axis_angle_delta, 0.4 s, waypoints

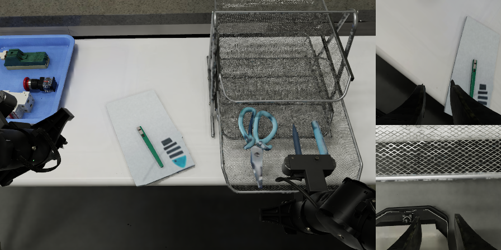R 222 -195 98, 33 0 -94, 1 -100 0, 27. L 317 244 179, 53 -5 -85, 59 -69 41, 25. Camera 2 -11 703, 57 2 -82, 2 -100 -2

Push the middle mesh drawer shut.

right position: 1.4 0.1 -0.2; rotation: -0.77 0.20 0.61 0.1; gripper: 2.9
left position: 0.0 0.0 -0.3; rotation: -0.20 0.97 0.13 0.4; gripper: 2.6
